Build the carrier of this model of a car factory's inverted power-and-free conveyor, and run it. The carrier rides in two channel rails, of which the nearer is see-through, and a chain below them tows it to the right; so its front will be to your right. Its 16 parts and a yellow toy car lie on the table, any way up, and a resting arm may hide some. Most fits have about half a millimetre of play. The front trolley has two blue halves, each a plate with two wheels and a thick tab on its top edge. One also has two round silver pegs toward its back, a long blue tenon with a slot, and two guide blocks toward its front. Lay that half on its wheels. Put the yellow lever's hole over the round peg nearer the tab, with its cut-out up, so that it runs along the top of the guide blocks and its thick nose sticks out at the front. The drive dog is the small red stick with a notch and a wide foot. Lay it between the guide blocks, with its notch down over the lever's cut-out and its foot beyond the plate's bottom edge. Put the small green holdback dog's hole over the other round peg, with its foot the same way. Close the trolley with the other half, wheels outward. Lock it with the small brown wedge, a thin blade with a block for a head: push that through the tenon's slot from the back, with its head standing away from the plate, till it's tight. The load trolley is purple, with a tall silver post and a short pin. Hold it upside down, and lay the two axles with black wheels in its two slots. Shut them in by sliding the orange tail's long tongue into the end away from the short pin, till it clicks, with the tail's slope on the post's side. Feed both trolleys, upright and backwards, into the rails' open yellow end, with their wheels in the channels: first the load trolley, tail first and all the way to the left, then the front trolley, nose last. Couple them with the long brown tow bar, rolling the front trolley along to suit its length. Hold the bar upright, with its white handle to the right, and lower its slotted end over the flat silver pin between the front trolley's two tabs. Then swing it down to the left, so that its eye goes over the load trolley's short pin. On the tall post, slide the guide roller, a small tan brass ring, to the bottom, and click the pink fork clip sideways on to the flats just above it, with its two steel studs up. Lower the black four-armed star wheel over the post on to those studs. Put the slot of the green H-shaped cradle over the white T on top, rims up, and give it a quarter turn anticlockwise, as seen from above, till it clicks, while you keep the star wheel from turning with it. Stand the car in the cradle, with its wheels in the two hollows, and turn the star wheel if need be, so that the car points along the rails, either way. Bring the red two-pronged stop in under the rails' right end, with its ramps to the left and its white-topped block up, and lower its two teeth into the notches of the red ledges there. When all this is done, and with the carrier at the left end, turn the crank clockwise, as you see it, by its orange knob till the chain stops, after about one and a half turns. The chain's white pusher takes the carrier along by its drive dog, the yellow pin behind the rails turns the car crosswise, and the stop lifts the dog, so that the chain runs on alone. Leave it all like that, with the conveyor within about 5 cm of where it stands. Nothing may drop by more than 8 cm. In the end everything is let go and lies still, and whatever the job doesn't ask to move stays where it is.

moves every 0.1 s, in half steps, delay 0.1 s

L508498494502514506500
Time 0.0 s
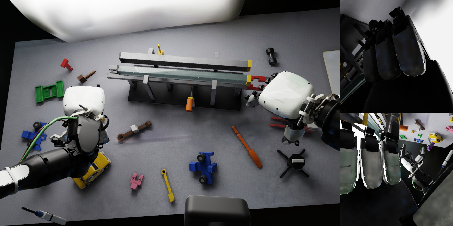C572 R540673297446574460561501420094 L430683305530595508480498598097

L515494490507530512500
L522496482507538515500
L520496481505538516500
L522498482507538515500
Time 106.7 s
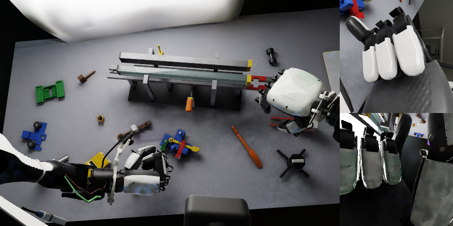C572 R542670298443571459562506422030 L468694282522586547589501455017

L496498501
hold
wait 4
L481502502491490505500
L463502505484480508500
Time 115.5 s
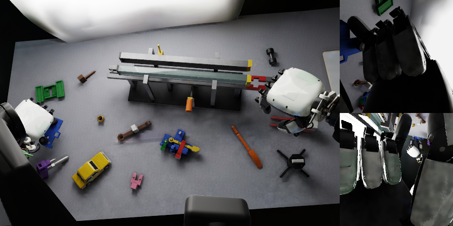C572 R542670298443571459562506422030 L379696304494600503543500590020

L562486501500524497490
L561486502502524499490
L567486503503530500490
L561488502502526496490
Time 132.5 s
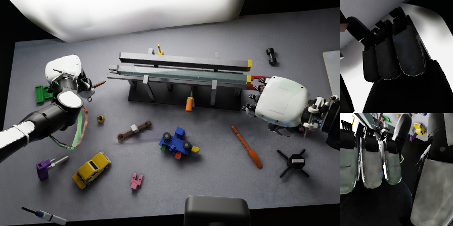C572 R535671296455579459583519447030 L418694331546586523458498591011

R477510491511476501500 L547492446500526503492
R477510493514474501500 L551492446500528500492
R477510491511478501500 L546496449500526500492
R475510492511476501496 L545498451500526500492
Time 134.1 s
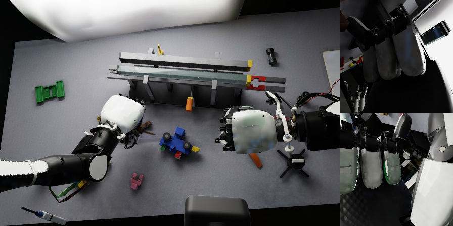C572 R518678291479593471595527517030 L457695298549586488529497596011

R471514493515474503500 L559516465500530497492
R474514493513478503500 L551514471499524498492
R471516493513476503500 L527508483499512498492
R468520492517468502500 L511502494
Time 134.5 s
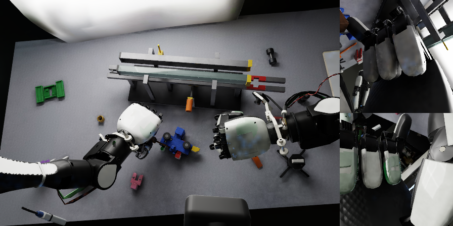C572 R514681290482596477590525535030 L464698293547586481543496590011

R462524492520464502500
R458524490518464503500
R458524490518466503500
R458526490519466505500
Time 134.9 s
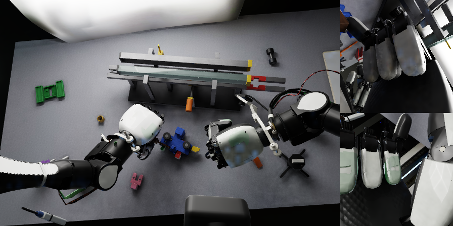C572 R508686289486598488579519559030 L465697293547586482543496590011

R458526490518464503500
R459530487518464500500
R458526490518466503500
R463522489515472503500
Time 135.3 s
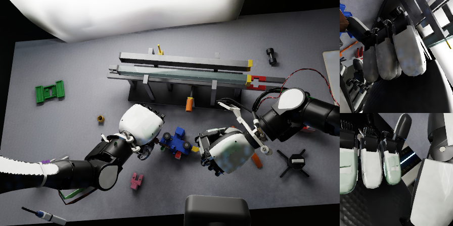C572 R501692287487599500561508579030 L465697293547586482543496590011

R470518491511478504500
R475516495510482502500
R482514497506486501500
R485512497506488501500
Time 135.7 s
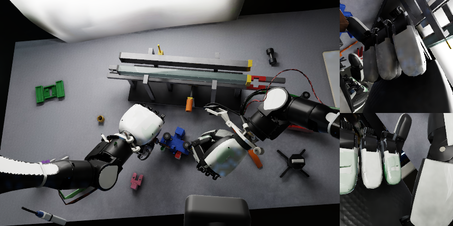C572 R498695286486599504552504585030 L465697293547586482543496590011

R485510497506488501500
R487510497506490501500
R487508497507490502500
R490508498506492501500
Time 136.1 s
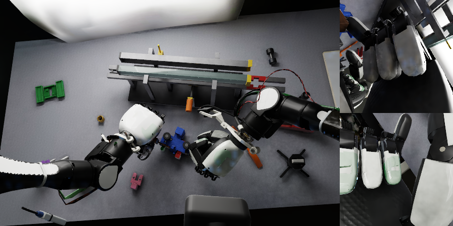C572 R496697285485599507546500589030 L465697293547586482543496590011

R493506498
R494502499
hold
hold
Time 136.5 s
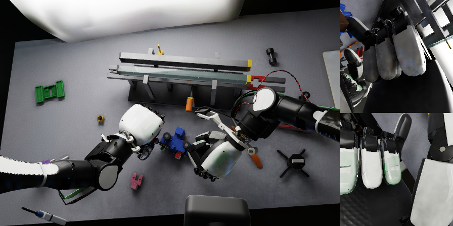C572 R495697285485599508544500590030 L465697293547586482543496590011

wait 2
R498514501
R497526503
R496532501
R497530497
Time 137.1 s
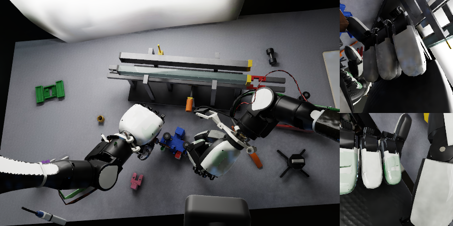C572 R494700286485598509544499590030 L465697293547586482543496590011

R497524497
R499518498
R497516500
R497512500
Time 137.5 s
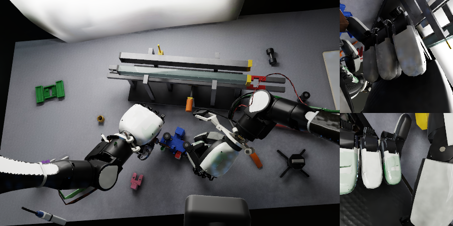C572 R494703286485598509544499590030 L465697293547586482543496590011

R499514498
R499514498
R499512498497502500470
R499506498497502500470
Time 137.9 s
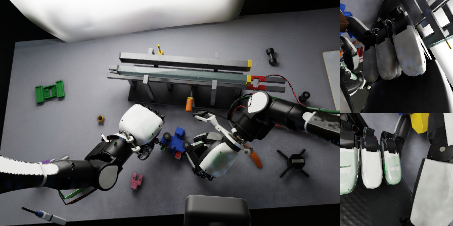C572 R494706286485598508544499590018 L465697293547586482543496590011

R499502498498500501483
R502502499500500500489
R502502499500500500489
R502502499499500498489
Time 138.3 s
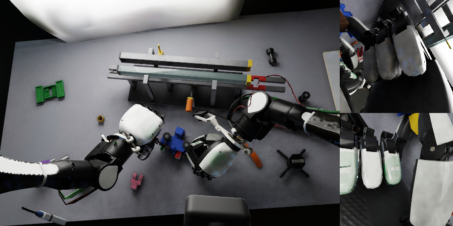C572 R493706286484598508544500590013 L465697293548586482543496590011

hold
R499502498
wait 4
L495498504502498499492
L491496508502496496492
L488496510505494496492
L489498509
L494498505
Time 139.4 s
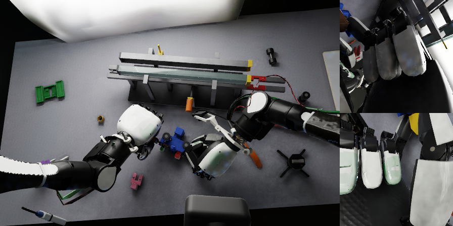C572 R493706286484598508544500590013 L464697294550585484540493591011

hold
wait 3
L503498500
L509498498500502500492
L510498497
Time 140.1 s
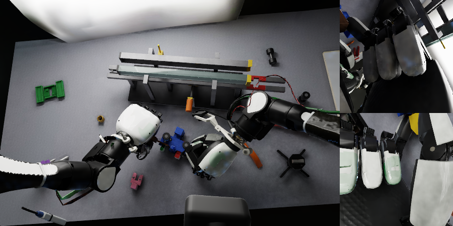C572 R493706286484598508544500590013 L464697294550585485540493591011

L513498497
L513500494
L515500493
L516500492
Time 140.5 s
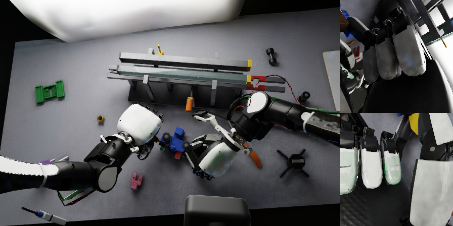C572 R493706286484598508544500590013 L465697293549586484541493591011

L516500495
L513500497
L509500498
L507498499
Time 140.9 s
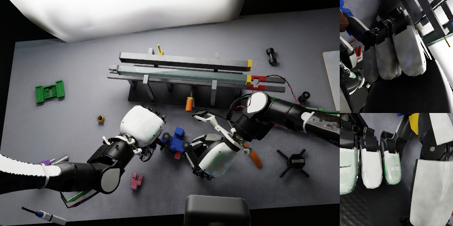C572 R493706286484598508544500590013 L466697293549586484541494591011

L507498499
L507498499
L507498499
L506498501
L504498502
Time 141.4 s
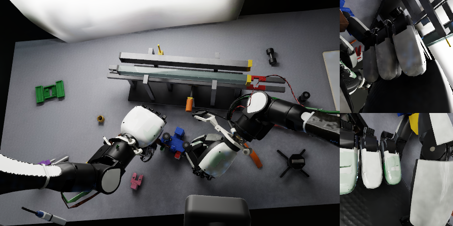C572 R493706286484598508544500590013 L467697292549585484541494591011

hold
hold
L506500501
L509500498
L513500497
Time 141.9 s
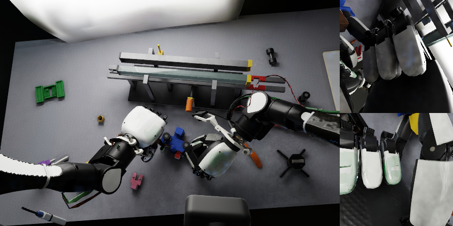C572 R493706286484598508544500590013 L467697292549586484541494591011

L515498496
L515498496
L515498496
L513498494
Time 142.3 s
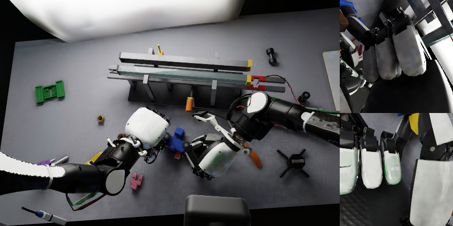C572 R493706286484598508544500590013 L470697291549586484541494591011

L513498494
L515498496
L516500495
L518498493
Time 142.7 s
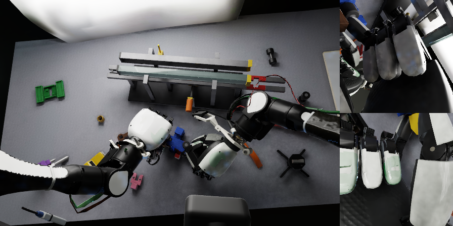C572 R493706286484598508544500590013 L471698290548586484541494591011

L519498492
L516498492
L516500492498502494493
L515500490496502495493
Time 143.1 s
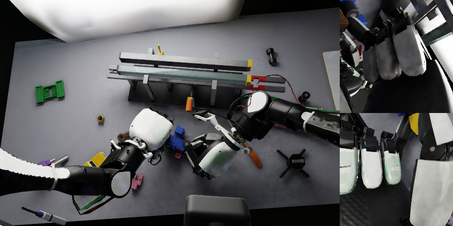C572 R493706286485598508544499590013 L471697291548586486539493592011

L515500490
L514500491
L514498491
L512498493
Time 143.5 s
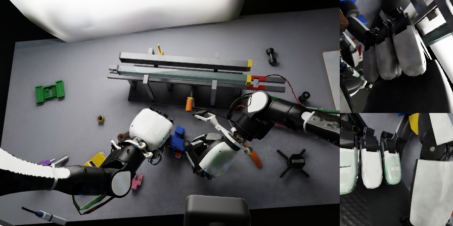C572 R494706286485598508544499590013 L472697291548586486539493592011

L512500493
L511500494
L511498494
L509498495
L509500492
R493500504 L514498491
R487498506 L518498488
R481498505 L523498484
